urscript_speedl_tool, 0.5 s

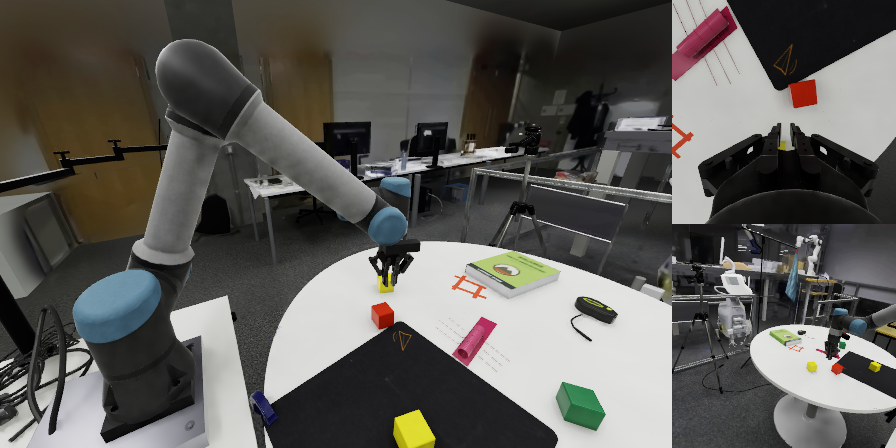R 148 436 635, -1 100 0, -99 -1 -14, 16. Camera 541, -1 37 93, 100 3 0

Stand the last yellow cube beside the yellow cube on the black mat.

speedl(in_tool([-0.152, -0.027, 0.022, 0.00, 0.00, 0.01]), a=5)
rq_move(8)
